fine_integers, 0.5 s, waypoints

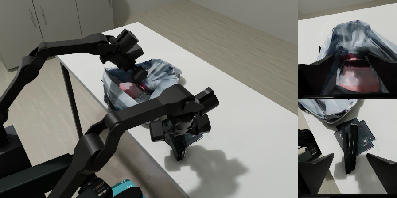R 500 -240 71, 25 35 -90, 89 -45 7, 86. L 582 106 105, 68 8 -73, -1 -99 -12, 86. Camera 58 -688 742, 45 62 -64, 81 -59 0
50027,-24006,7149,-24641,-15453,-6078,8585,58204,10644,10493,-28217,767,-11087,8600

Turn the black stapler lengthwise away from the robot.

51639,-22331,6918,-24602,-15809,-6747,8600,58200,10652,10489,-28209,783,-11068,8600
